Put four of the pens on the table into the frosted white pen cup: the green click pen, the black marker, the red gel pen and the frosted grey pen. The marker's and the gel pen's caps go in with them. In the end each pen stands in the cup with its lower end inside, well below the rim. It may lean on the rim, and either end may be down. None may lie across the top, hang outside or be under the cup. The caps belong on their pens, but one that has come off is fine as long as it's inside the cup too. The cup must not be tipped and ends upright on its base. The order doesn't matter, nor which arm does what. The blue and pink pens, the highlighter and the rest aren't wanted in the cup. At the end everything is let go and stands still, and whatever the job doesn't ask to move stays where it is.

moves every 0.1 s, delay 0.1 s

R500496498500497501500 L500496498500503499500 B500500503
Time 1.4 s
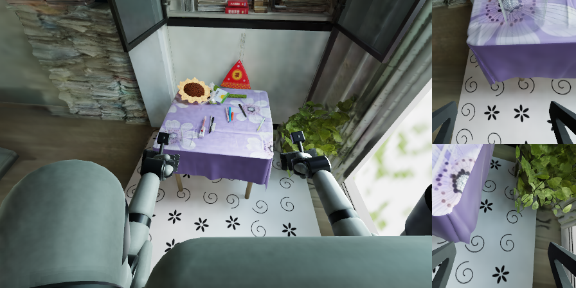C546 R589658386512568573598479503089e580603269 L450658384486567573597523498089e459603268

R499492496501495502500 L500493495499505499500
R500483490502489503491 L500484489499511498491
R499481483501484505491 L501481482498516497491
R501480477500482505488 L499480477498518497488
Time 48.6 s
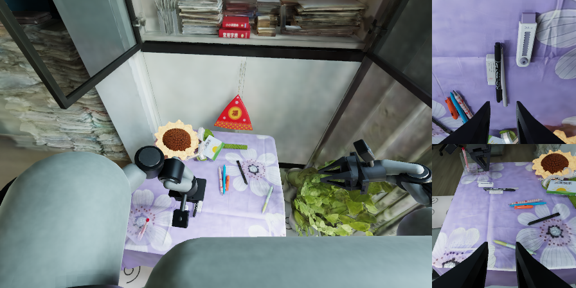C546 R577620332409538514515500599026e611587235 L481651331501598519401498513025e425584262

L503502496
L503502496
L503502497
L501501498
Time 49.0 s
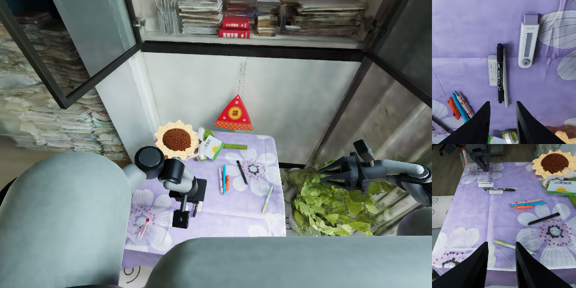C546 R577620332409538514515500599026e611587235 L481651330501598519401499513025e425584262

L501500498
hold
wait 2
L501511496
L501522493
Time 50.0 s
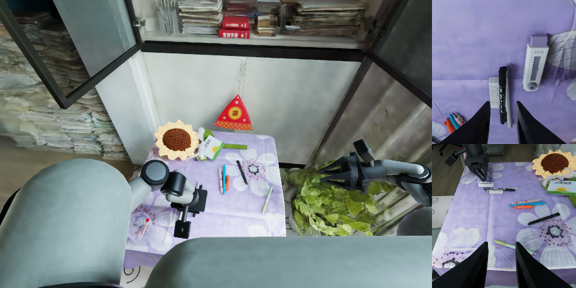C546 R577620332409538514515500599026e611587235 L482661327502598518401499514025e428589258

L501516497
L501514500
L501512501
L501509500
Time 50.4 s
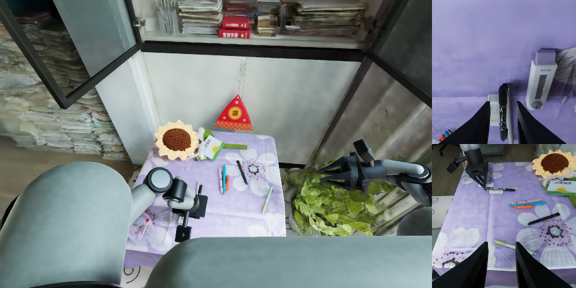C546 R577620332409538514515500599026e611587235 L482667326502598517401499514025e430592257

L500508501
L500508501
L501506500
L501506500
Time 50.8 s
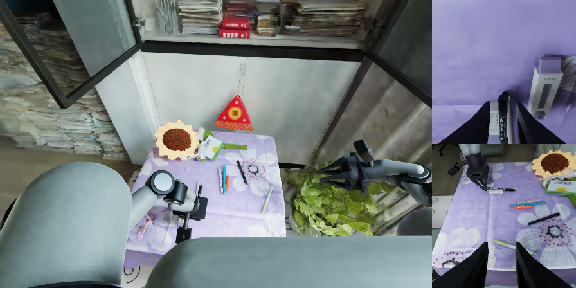C546 R577620332409538514515500599026e611587235 L482671326502599517401499514025e432593257

L500507501
L500505501
L501502501
hold
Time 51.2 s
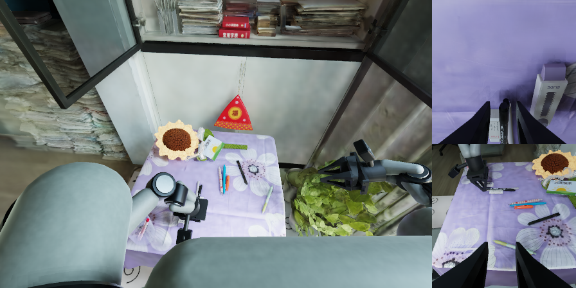C546 R577620332409538514515500599026e611587235 L482673326502599517401499515025e432594257

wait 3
L499502501500499500495
L500503501
L500502501500500500488
L500501501500500500490
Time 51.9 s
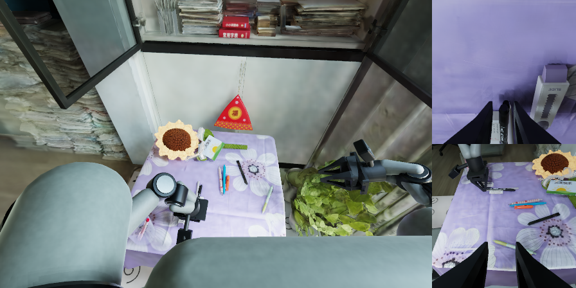C546 R577620332409538514515500599026e611587235 L482673326502599517401499514018e433594257

L500500501500500500494
hold
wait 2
L500500500500500500495
L500500499500500500495
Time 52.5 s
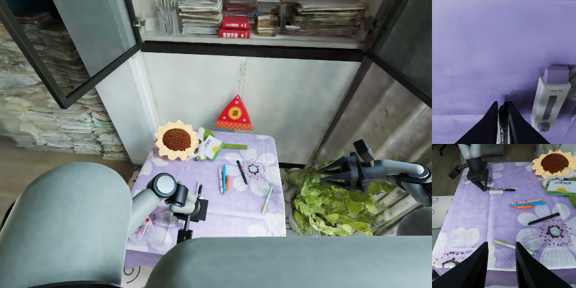C546 R577620332409538514515500599026e611587235 L482674326502599516401500514009e433595257

L500500500500500500495
L500500500500500500495
L500500500500500500495
L500500500500500500504
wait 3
L500496500
L500491500
L499481499499497499500
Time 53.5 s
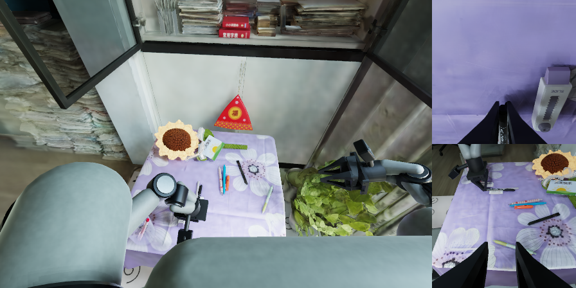C546 R577620332409538514515500599026e611587235 L482673325502599516401500514007e432594257

L498472501498495498500
L493472503495491496500
L490476502492487495500
L488477501491485494500
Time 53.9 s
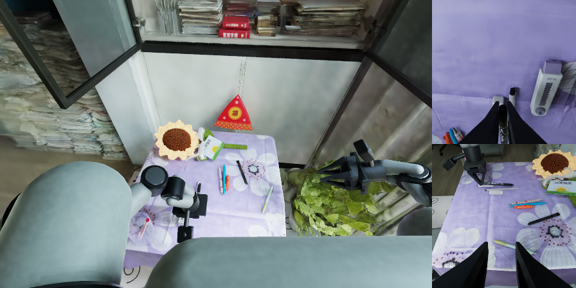C546 R577620332409538514515500599026e611587235 L483665323507599510400506508007e429591257

L487477499490485494500
L484477498490486494500
L483476498491486494500
L480476497491486495500
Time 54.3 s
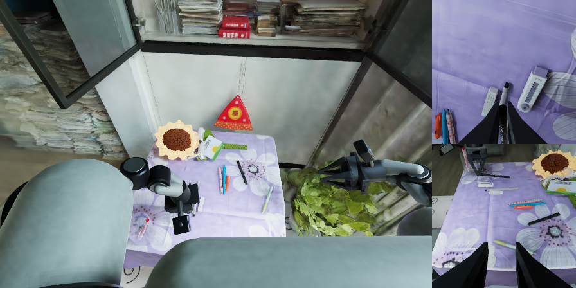C546 R577620332409538514515500599026e611587235 L479655322519598496403518482007e422582258

L481476494490486495500
L480476494490486494500
L479476494490486494500
L480476493490486493500
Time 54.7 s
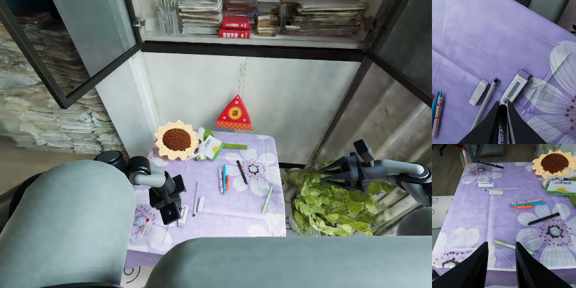C546 R577620332409538514515500599026e611587235 L472646320530595487411523460007e415571257

L481478491490486493500
L480479491490485494500
L479479492490485494500
L479479492490486494500
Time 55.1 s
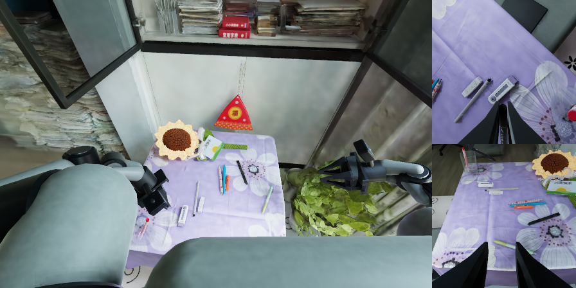C546 R577620332409538514515500599026e611587235 L466636316544588481424525439007e409555256

L479480492490486493500
L478482492490486493500
L480481493490486493500
L481480496490485493500
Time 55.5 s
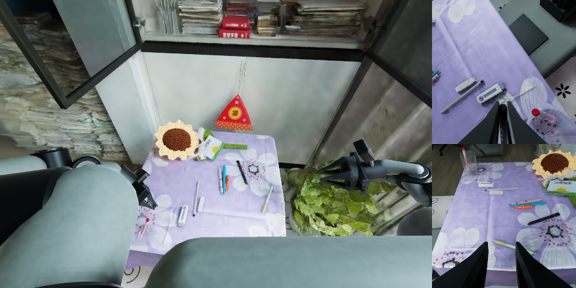C546 R577620332409538514515500599026e611587235 L460630313555580479439522424007e408542257

L482482496490485493500
L483484497491486493500
L485485497491486493500
L487487497490486494500
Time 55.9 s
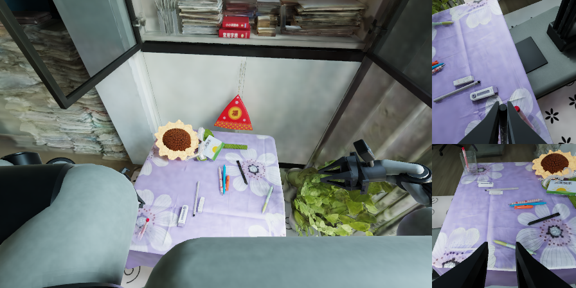C546 R577620332409538514515500599026e611587235 L453623310569570481459516410007e409532257

L488489496490487494500
L490491497490487493500
L492492498490487493500
L495495499494493496500
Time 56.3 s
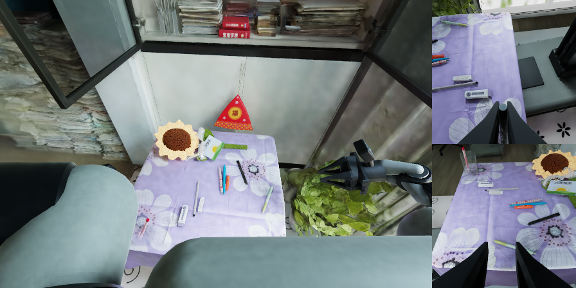C546 R577620332409538514515500599026e611587235 L449618309580558488482503402007e410528257

L497498499
hold
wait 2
L499509499
L499518498
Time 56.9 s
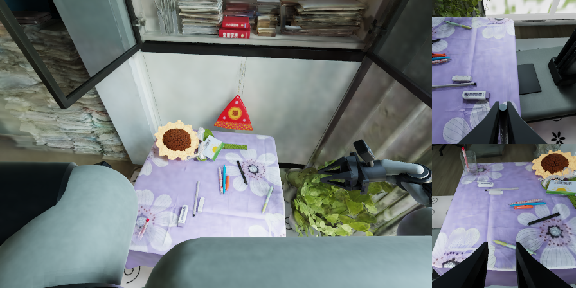C546 R577620332409538514515500599026e611587235 L448618309582556489486500401007e410529257

L500530498
L502534498
L502532499
L502523498
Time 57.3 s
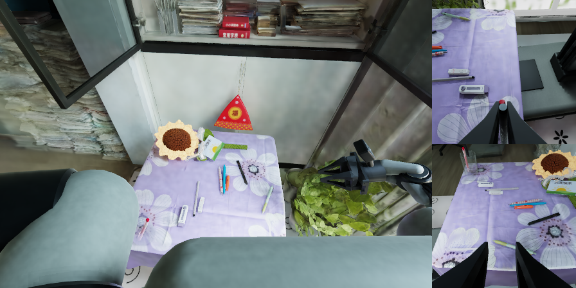C546 R577620332409538514515500599026e611587235 L448628308582556489486501401007e409538256

L501517499
L500515500
L500515500
L501513498
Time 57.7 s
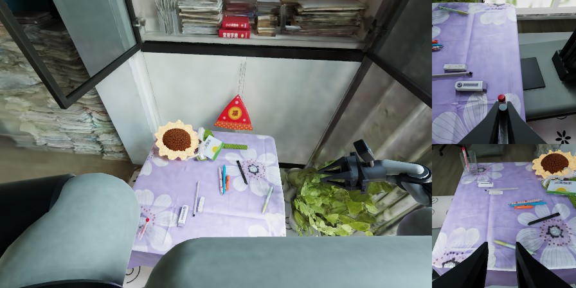C546 R577620332409538514515500599026e611587235 L448634309582556489487501401007e408545255

L501511498
L500509499
L500509500
L500509499
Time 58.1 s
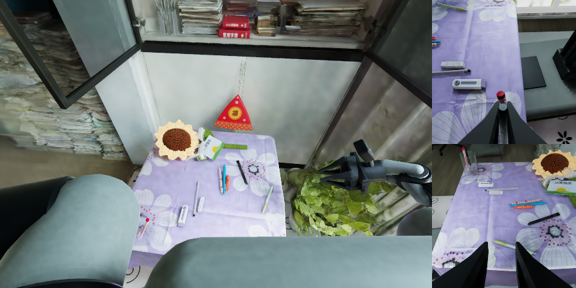C546 R577620332409538514515500599026e611587235 L448638308582556489487501401007e408549254

L500509499
L500506499500500500514
L500504499500500500514
L500502499500500501510
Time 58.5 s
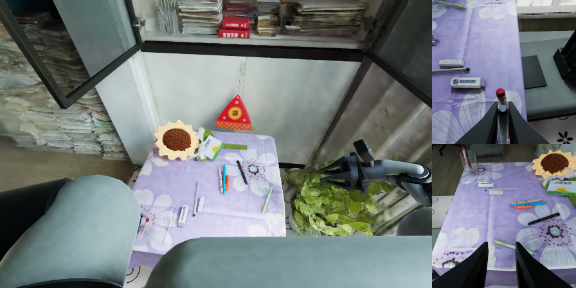C546 R577620332409538514515500599026e611587235 L448640308582556489487501401014e409552254

hold
hold
hold
hold
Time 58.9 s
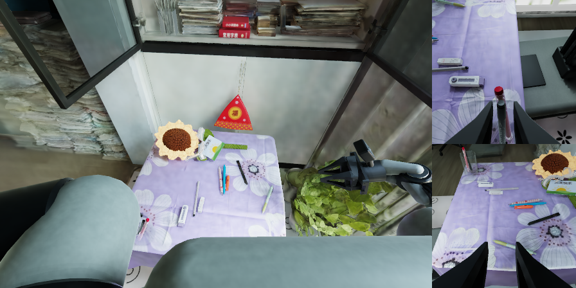C546 R577620332409538514515500599026e611587235 L448640308582556489486500401019e409552254

hold
hold
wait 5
L492497502
L485494504
